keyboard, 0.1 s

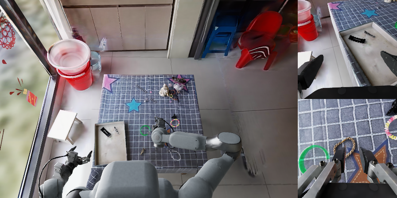R 99 1236 480, 6 87 49, 99 0 -13, 28. L -369 1136 295, 23 57 79, 97 -2 -26, 100. Camera 1291, 2 87 50, 100 -2 0

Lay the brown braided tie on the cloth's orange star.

R> d2 f2 e1
